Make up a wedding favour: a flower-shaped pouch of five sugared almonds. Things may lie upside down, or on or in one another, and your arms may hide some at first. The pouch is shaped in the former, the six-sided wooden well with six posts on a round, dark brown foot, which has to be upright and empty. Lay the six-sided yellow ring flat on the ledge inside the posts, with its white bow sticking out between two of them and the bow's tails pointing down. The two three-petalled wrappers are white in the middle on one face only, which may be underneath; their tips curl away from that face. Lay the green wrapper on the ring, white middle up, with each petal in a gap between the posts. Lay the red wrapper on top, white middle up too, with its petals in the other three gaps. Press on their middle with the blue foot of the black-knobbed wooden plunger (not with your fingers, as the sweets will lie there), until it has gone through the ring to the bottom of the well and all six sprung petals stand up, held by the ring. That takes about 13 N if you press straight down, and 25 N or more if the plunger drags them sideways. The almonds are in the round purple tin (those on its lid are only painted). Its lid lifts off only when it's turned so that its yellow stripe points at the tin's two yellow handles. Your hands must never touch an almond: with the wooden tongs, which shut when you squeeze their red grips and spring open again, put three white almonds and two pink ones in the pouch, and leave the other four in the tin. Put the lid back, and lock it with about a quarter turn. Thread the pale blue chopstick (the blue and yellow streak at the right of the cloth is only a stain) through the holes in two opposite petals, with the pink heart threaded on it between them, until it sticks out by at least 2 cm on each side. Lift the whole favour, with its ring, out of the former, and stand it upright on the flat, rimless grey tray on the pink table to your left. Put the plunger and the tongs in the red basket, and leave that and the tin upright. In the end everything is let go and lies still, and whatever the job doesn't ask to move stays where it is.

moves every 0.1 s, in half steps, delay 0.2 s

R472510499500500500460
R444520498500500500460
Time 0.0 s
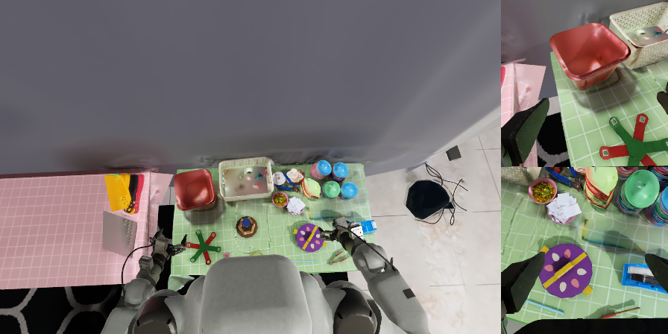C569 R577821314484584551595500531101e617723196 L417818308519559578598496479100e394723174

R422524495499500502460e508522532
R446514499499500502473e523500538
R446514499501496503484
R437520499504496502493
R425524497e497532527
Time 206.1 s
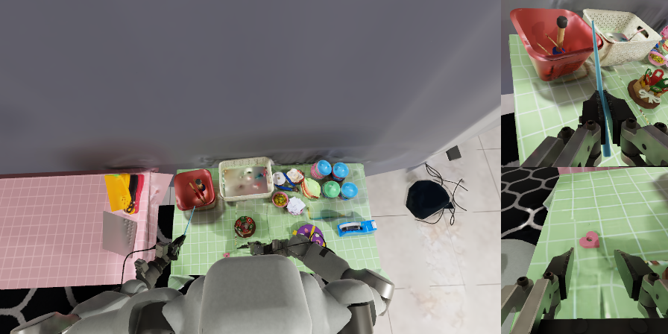C569 R478863286414551496498505600045e595765246 L424830304544551574590467470004e364712217

R493508497505494498500
R492508499505494498500
R494506499505496498500
R495502502
R496500500
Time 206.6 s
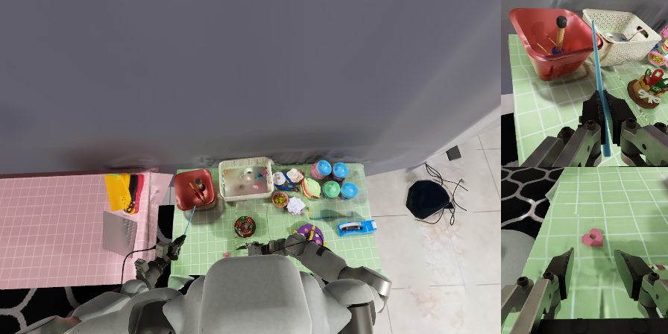C569 R477865285416553494493501600045e594765248 L424830304544551574589467470004e365712215

R495498502
R495498502
hold
hold
hold
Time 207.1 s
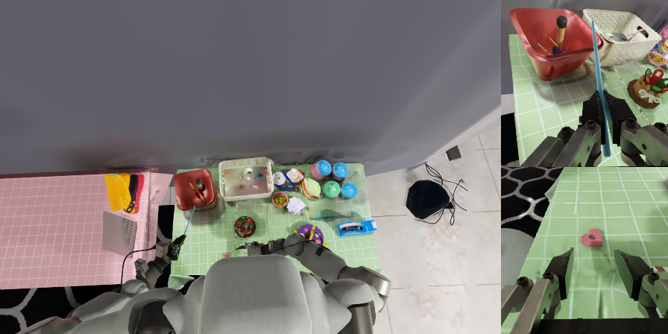C569 R477865285416554494493500600045e593766248 L424830304544551574590467470004e365712214

R475516498
R450532496
R455530494498502499500
R473526497
R478526500 Le507506483
R486516498500500500460 Le507506483
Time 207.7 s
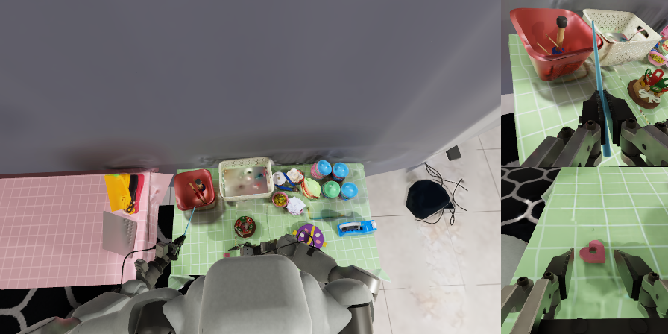C569 R468869285416553495493500600045e586769249 L424830304544551574590467470004e365713214

R498506499500500500460
R506506501500500500466
R504504500500500500472
R504504500501500498472
R504504500499500497472
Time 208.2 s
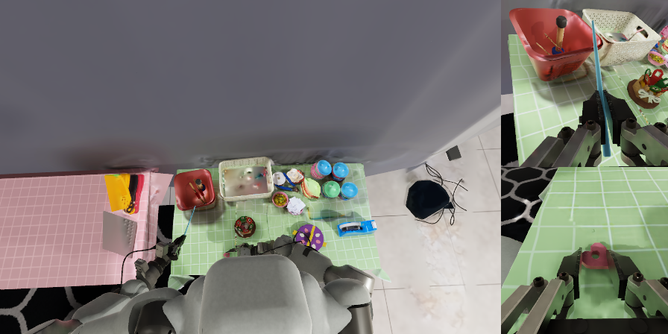C569 R465871285415553495494500600029e583770250 L424830304544551574589467470004e365713212

R503474503493506497490
R501444507489512495490
R493438506492510499490
R483444508486514496490
R487454516480524491490 Le506506485
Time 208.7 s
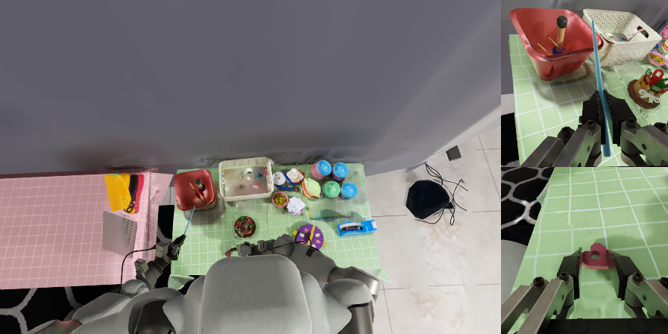C569 R467866285417556496499505600029e587769248 L424830304543551574590467470004e366713212

R485452520477526492490 Le508506482
R487456516475526494490
R487458521475526492490
R485458520477526492490
R481454520477526492490
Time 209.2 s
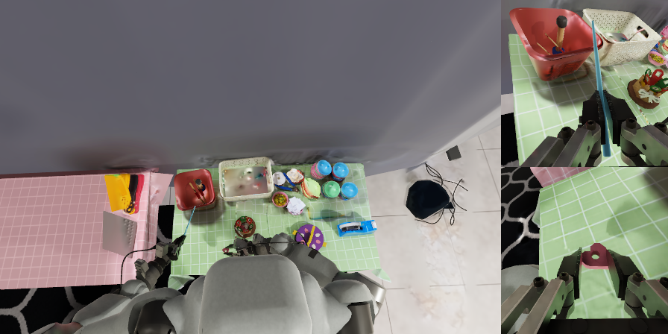C569 R465857289423563501522525594028e589768243 L424830304544551574589467470004e366714210

R486458518475526492490 Le508506482
R486458522477526492490 Le509508480
R491462522478528491490
R492464523477528492490
R492466523477526492490
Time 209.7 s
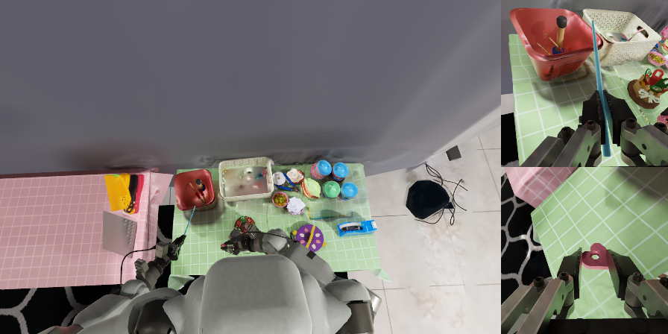C569 R463849293430572503547541578028e585770239 L424830304544551574590467470004e367715208

R506478527478522486490e543470623
R501474524477522488490e518478595
R503478528479522489490 Le510506482
R503480528479524489490 Le510508481
R503480529478526491490e486500533
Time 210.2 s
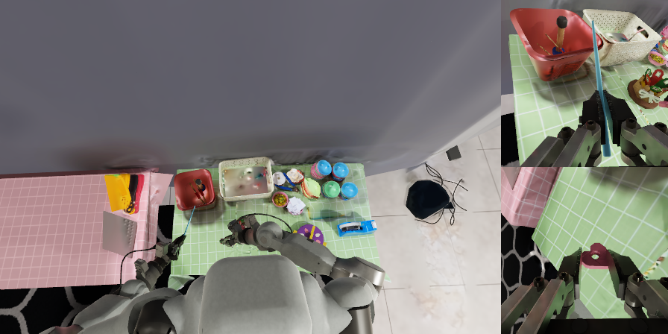C569 R463843299439579502568552552028e589766257 L424830304544551574589467470004e367715208

R503478534477524492490e484500532
R509486536478524491490
R510490537476526490490
R513492536476528490490e486494538
R515494541476528490490e495486552
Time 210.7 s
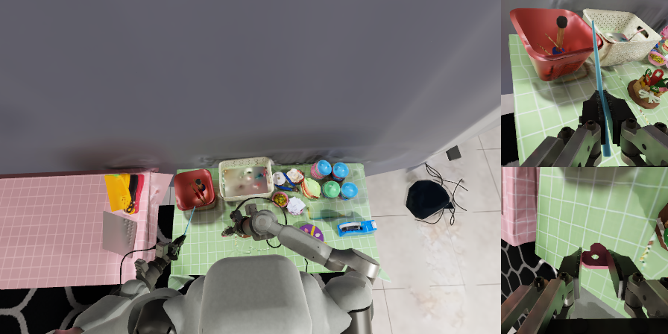C569 R465839305447585496582553522028e585766263 L424830304544551574590467470004e369716205

R521500537479524489490 L523518488504510506496e516524483
R518502534479524489490 L544536478505520513496e525540478
R510498524485516494490e498486536 L531532483502512510496
R511496526487516495490e504482541 L530532487504514510496
R520502524482520490490 L544542479505520513496
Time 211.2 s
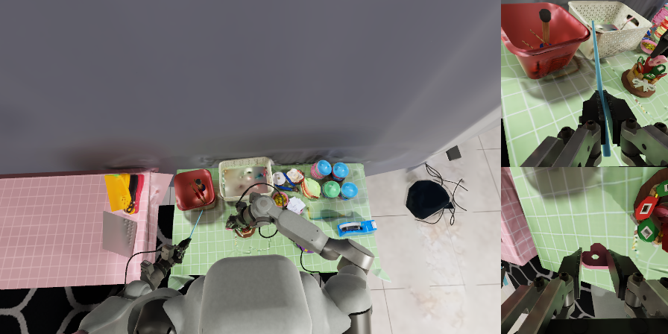C569 R469839312453588489588546492028e582766271 L430834301547552572588472462004e371720203

R516502520486516492490 L534534482502514510496
R511500520485518494490 L533532484504514510496
R516500520480522491490e492490525 L542540479505520513496
R512500518485516494490e497488527 L536534481502514510496
R516504518488516493490 L533534484502514510496
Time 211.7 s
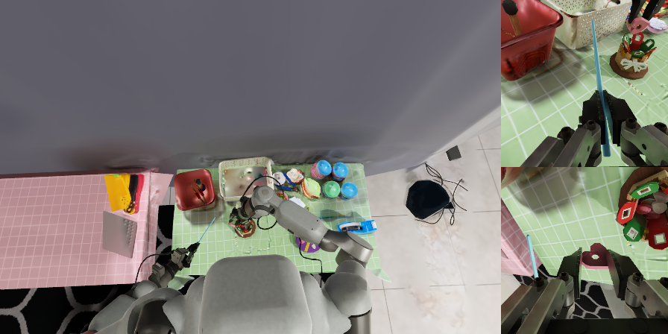C569 R473839317457589482588537471028e580763277 L440842297553554566583484447004e375727202

R521508511480522491490 L544540479505522513496
R514504513485516494490 L536534483504516510496
R512502512487516495490 L532532485502512510496
R514504504483518493490e500492515 L534534482504516510496
R516506504485516494490e502490516 L536530483503516508496
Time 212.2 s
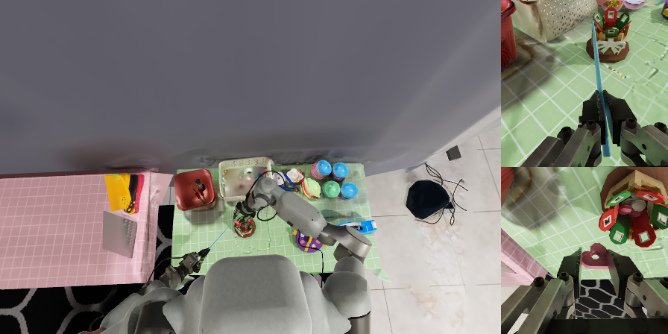C569 R477840320460588476585526453028e579762281 L450851292557557560575495434004e379734203

R515504506492508494490 L519520491501508507496
R518508499488512493490 L507508499
R519508497483518493490
R519508497485518494490
R510506498493510497490
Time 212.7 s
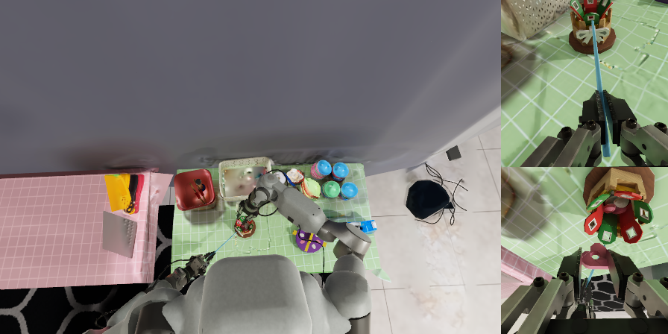C569 R481842320462587470579514440028e579761283 L455856289558560556569500428004e381738203

R508504497492508499490
R510504498490510498490
R510506498493508497490
R506504496493508497490
R506502496493508497490
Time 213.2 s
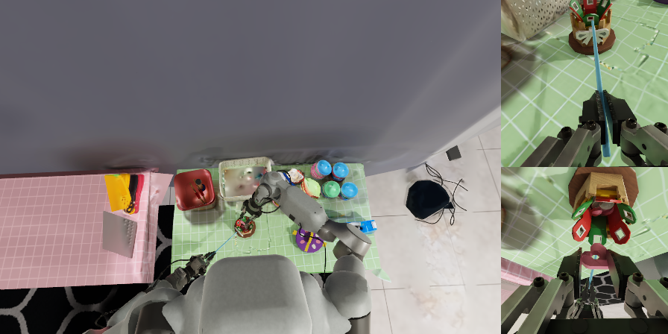C569 R484843320462586466573506432028e579761282 L455856289558559556569500428004e381738203

R505502498493508497490
R506504496492506499490
hold
hold
R496496500
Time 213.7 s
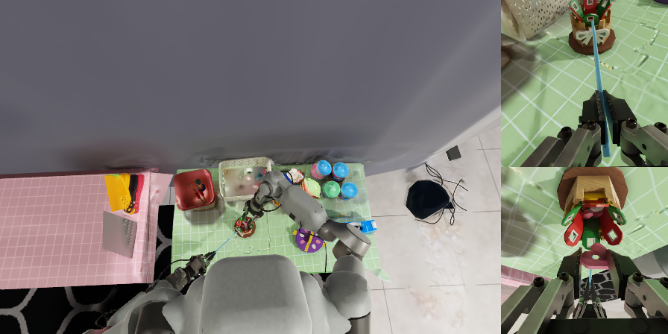C569 R486845319462585463569499428028e578761282 L455856289558559556569500428004e381738203

R496496500
hold
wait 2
R498502499500502500490 L500500504500502500496
R500506500 L499500508497504501496
R500510500 L497500512497504501496
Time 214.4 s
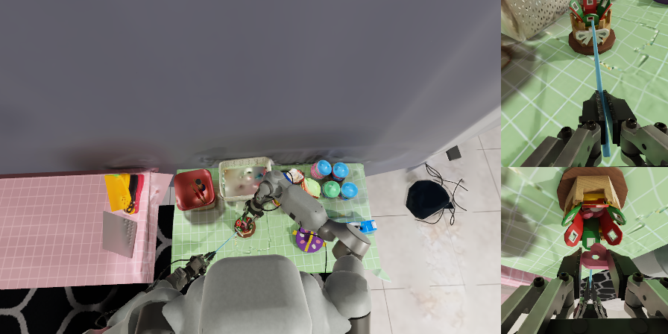C569 R486845319461584463569499427028e578762282 L455856289558559556569500428004e381738203

R500510500 L496498514499504502496
R500510500501502498490 L500500511
R500512500 L503500508
R501512498500502500490 L507500505
R501512498e495508487 L508500506
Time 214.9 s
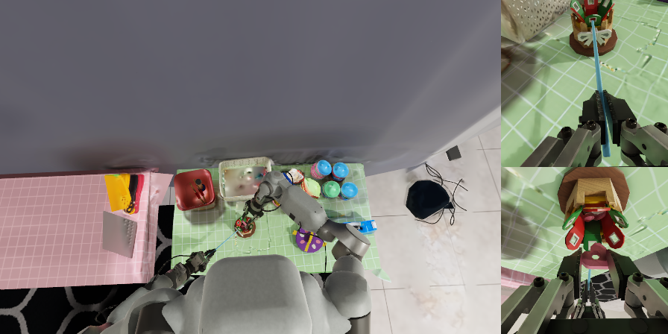C569 R486846320461585464568499426028e578762282 L455856292559561553567500426004e381738205

R503512499500502500490e494508489 L508500506
R500510500 L508500506
R502510501500504500490 L508500506
R502510501 L508498506
R502518501 L506498502
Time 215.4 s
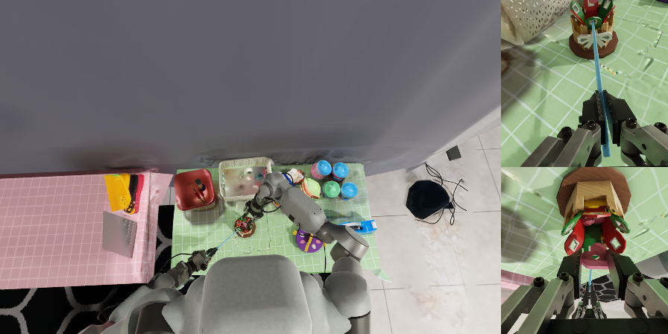C569 R486848320460585464567500425028e576763280 L457856293559561553567500426004e381739206

R502522501
R501520498
R502516496
R501514498
R501514498
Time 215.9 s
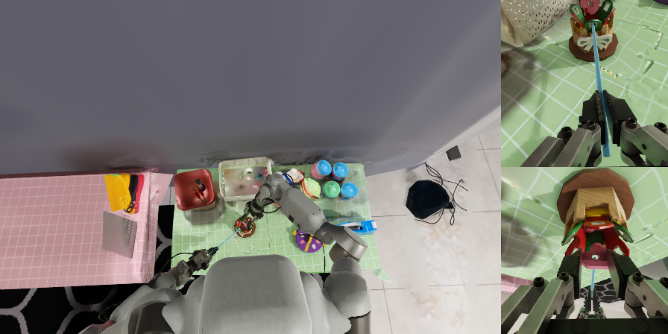C569 R486852320460584465566500425028e576764280 L458856294559561553567500426004e381740206

R501514498
R503514499
R503512499
R501508498
R501504498
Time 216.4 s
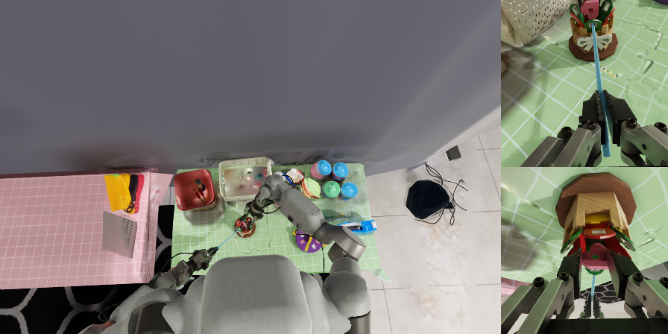C569 R486854320460584465566500425028e575764280 L458856294559561553567500426004e381740206

R501504498
R501504498
hold
hold
hold
hold
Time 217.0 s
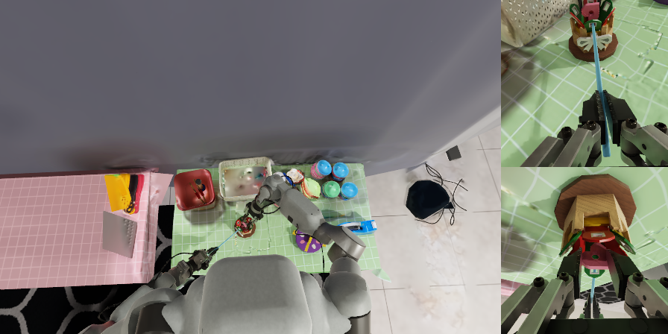C569 R486855320460585465566500425028e574764280 L458856294559561553567500426004e382740206

L509500508
L515500515
L515498515
L512498514
L511500511
L511498511
L509498508
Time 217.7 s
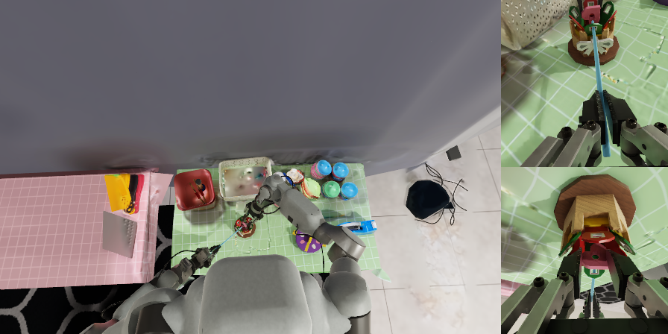C569 R486855320460585465566500425028e574764280 L461856296559561553567500426004e383742207

L511498509
L511498511
L512498512
L508498508
L503498503
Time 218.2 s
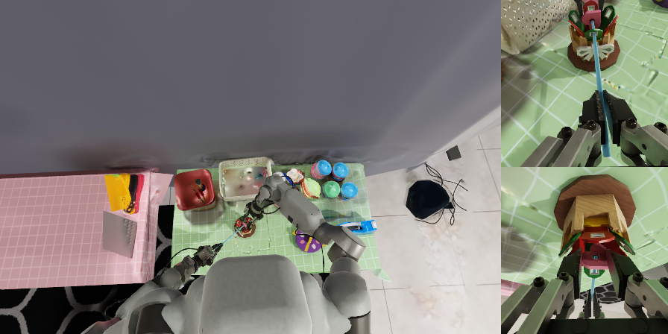C569 R486855320460585465566500425028e574764280 L463856298559561553567500426004e384743207

hold
hold
L507500509
L515500515
L520500519
L519500517
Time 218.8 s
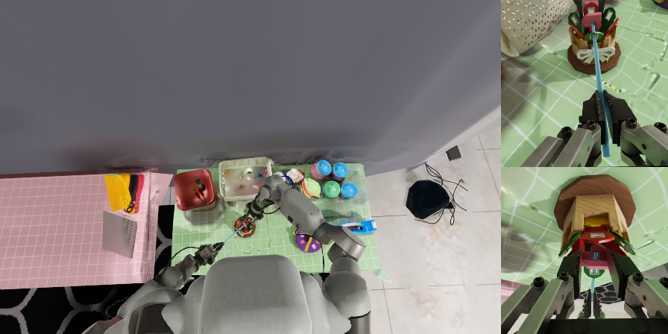C569 R486855320460585465566500425028e574764280 L464856299559561553567500426004e384744208

L515498515
L511500511
L511500509
L511500509
L511500511
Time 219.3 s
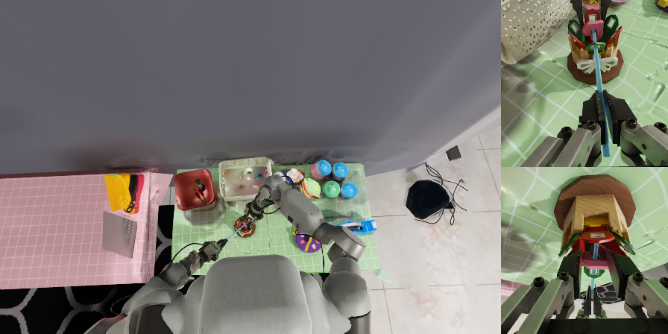C569 R486855320460585465566500425028e574764280 L468856303559561553567500426004e386747209

L511500511
L511500511
L507500505
hold
hold
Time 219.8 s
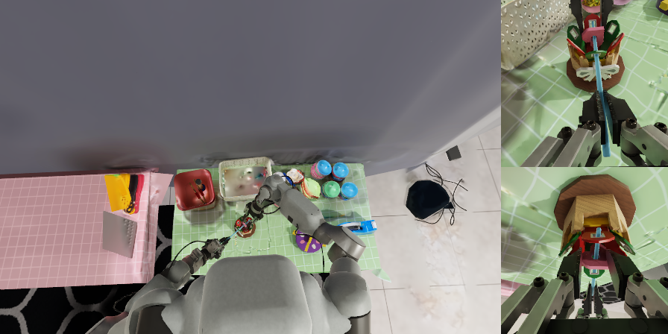C569 R486855320460585465566500425028e574764280 L471856305559561553567500426004e388749210

hold
L509500508
L519500517
L523498523
L523500523
L521500522
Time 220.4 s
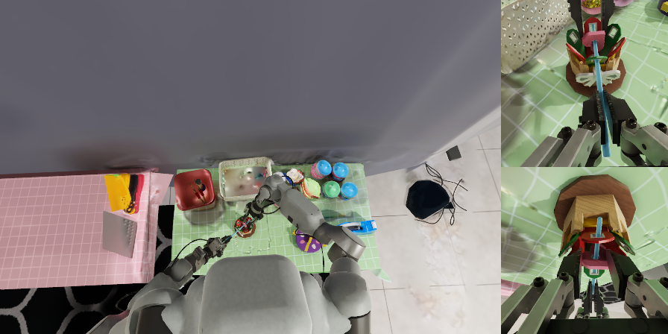C569 R486855320460585465566500425028e574764280 L473856307559561553567500426004e389751211

L522502520
R500500500500500500514 L512502512
R500500500500500500508 L503502503
R500500500500500500506
hold
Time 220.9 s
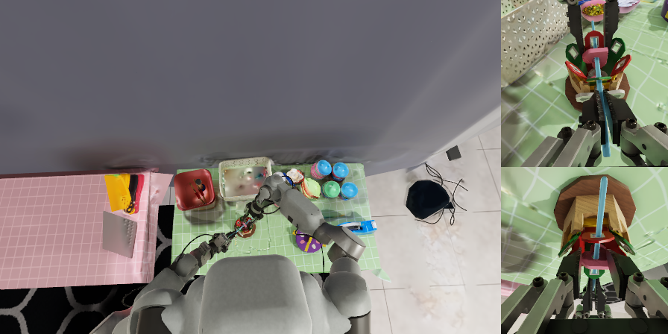C569 R486855320460585465566500425032e574764280 L478856311559560553567500426004e392754213

hold
hold
R511474511
R524448521
R531436535
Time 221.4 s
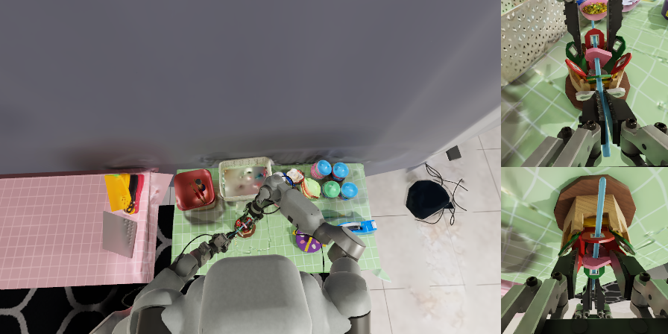C569 R486855319460584464566499425036e575764280 L478856311559561553567500426004e392754213

R535440541503502499524e521488507 L500490500
R537444540502502501524e518488508 L500482500
R540448543502502501517 L502478501
R544450545501500498505 L500474504
R542448544 L500468504
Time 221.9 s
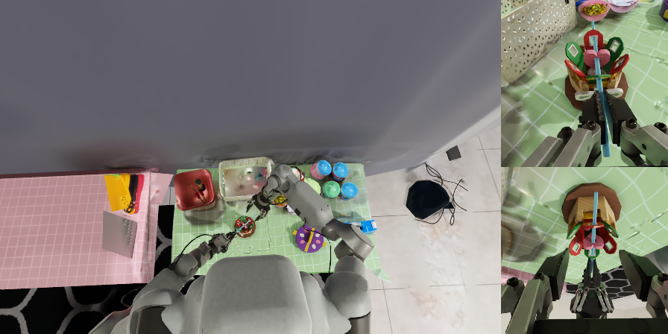C569 R494841326460584464566499425057e580761282 L478855311559561553566500425004e391753213

R540452543 L500468504
R527472529 L500478504
R512488514 L500470504
R506498502 L498460504
R506498502 L502456505
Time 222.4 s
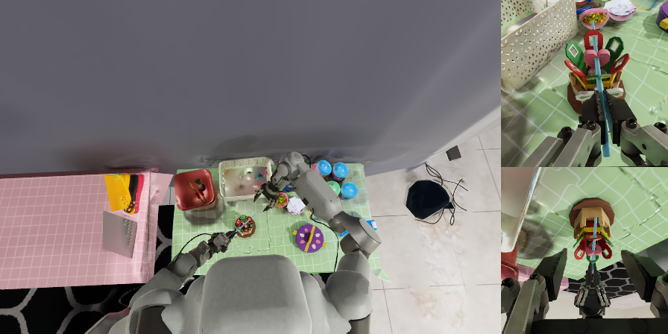C569 R502832334460585464566499425060e584757286 L478849311559561553567500425004e389750212

R504498502 L503472503
R504498502 L501478503
R504500502 L499478502
L500478504
L501480503
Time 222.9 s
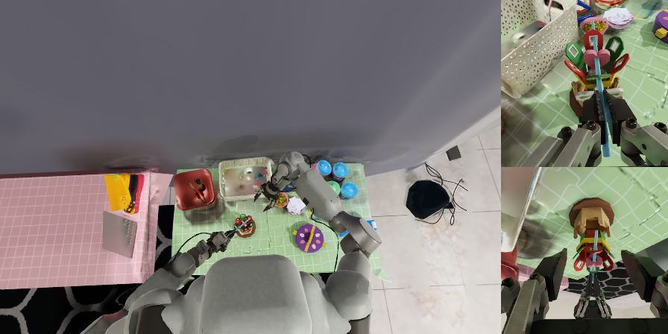C569 R502831334460585464566499425060e584757286 L478843311559561553567500425004e386747211

L500482504
L500484504
L500484504
L499486502
L499486502
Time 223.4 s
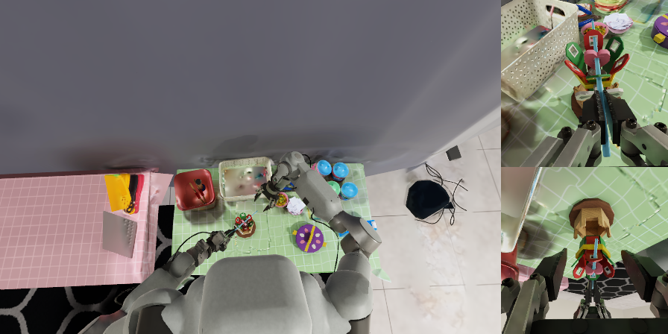C569 R502831334460585464566499425060e584756286 L478839311559561553567500425004e384746211

L499490502
L500494504
L500496504
L500496504
L500496504
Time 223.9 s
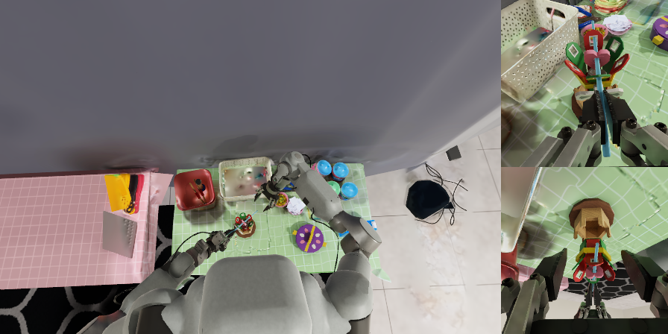C569 R502831334460585464566499425060e584756286 L478838311559561553567500425004e384745210

L501496503
hold
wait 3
L482496497500496500496
L465492496500494500496
L445494492500492500496
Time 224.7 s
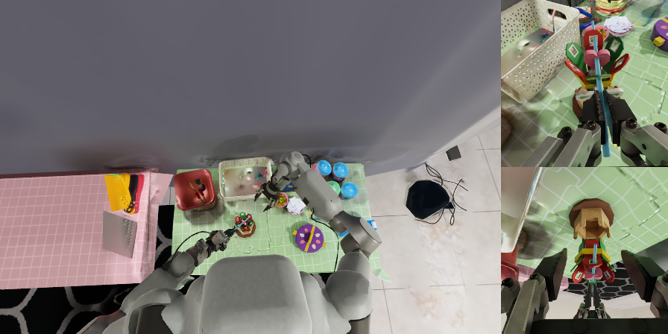C569 R502831334460585464566499425060e584756286 L477837311559561553567500426004e383744210

L436494492500490500496
L429500489499488502496
L429500489499488502496
L452502490500492500496
L449502491500492500496
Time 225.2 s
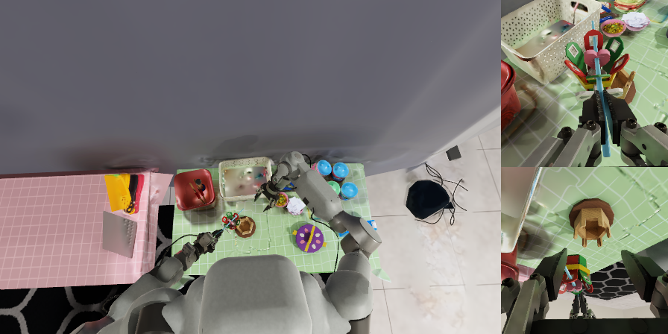C569 R502831334460585464566499425060e584756286 L463836310554561559574500433004e379736207

L435504490499490502496
L429506489498490504496
L431504488499490502496
L427504488500488500496e492472483
L429508487499488502496e494476484
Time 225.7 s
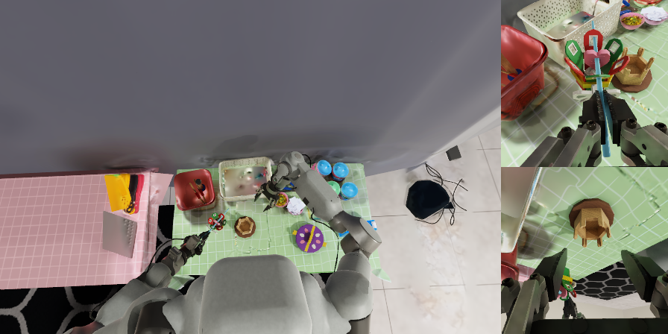C569 R502831334460585464566499425060e584756286 L449835309549561563579500439004e375729205

L429506487499488502496
L425504488499488502496
L427506488499490502496
L429506489499490502496
L425504488499488502496
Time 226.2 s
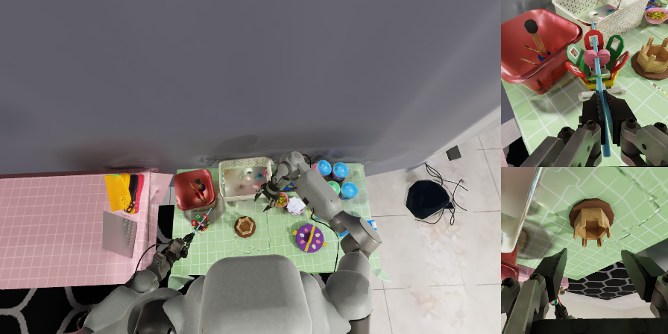C569 R502831334460585464566499425060e584756286 L431835307541560568586499448004e372722202

L429504487499488502496
L429504487499490502496
L424504489499488502496
L427504488499490502496e499486491
L429504487499490502496
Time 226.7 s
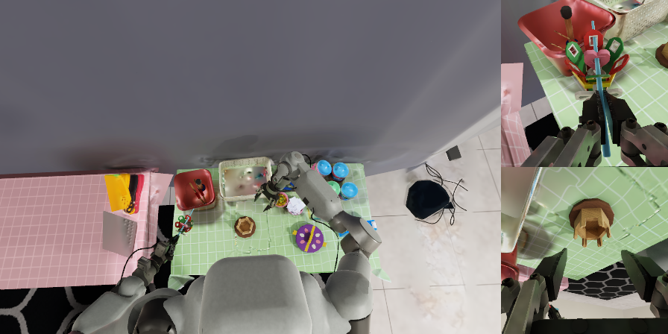C569 R502831334460585464566499425060e584756286 L414835305534560572591499458004e370716202

L422504489499488502496
L429504489499488502496
L426502490499488502496
L427502488500488500496
L429504489499490502496
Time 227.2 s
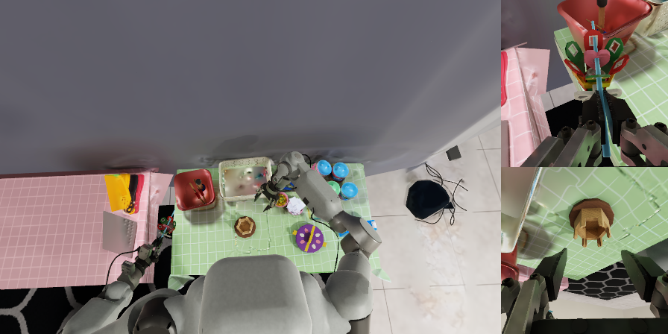C569 R502831334460585464566499425060e584756286 L397836303526561575595499468004e370713200

L427504488499490502496
L424500489499488502496e510502482
L427502488499488502496e511506479
L427502488499488502496
L422502489499488502496
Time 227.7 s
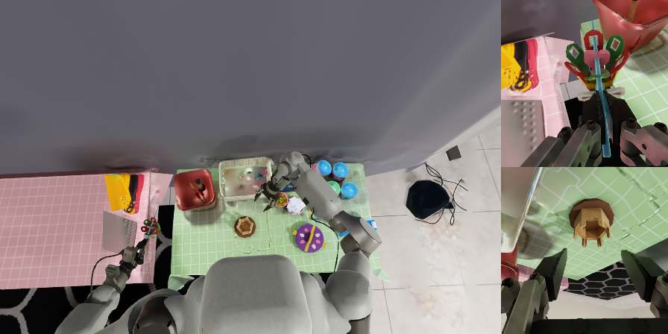C569 R502831334460585464566499425060e584756286 L379836301518561577597499478004e370712198

L428500491501488503496
L429508489501488503496e514520487
L427514488500488500496e517530486
L440512492499490502496
L443516495501492503496
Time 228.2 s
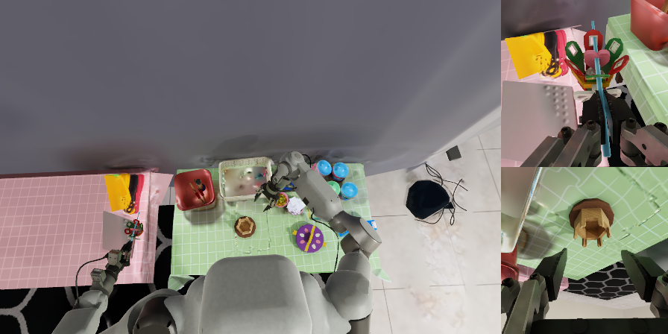C569 R502831334460585464566499425060e584756286 L363837298510561579599499488004e372714196

L441524495500490500496
L437534489499490502496
L445534492499492502496
L451534492499492502496
L457528493500492500496
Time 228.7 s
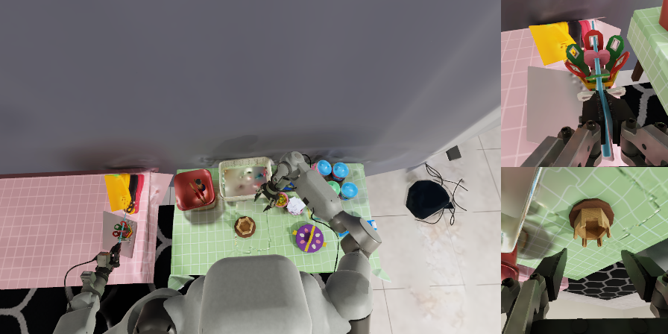C569 R502831334460585464566499425060e584756286 L349842297504560580600500496004e375722196

L466524492
L479516493
L483512495499496502496e511518500
L484512496e512518498
L482510497
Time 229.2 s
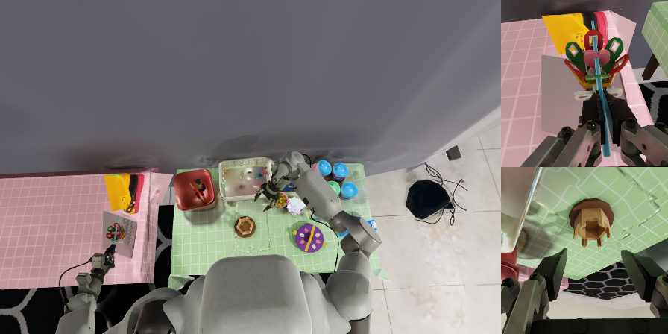C569 R502831334460585464566499425060e584756286 L341847297500560580600500500004e378729199

L479508498499498502496
L484510496
L487512495498498499496
L487512495
L491508496
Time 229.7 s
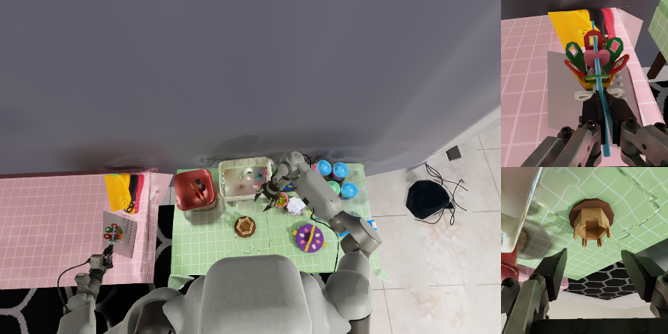C569 R502831334460585464566499425060e584756286 L337849296498560580600500502004e379733200

L495506496
L500504496
L500504496
L500502496
L500502496
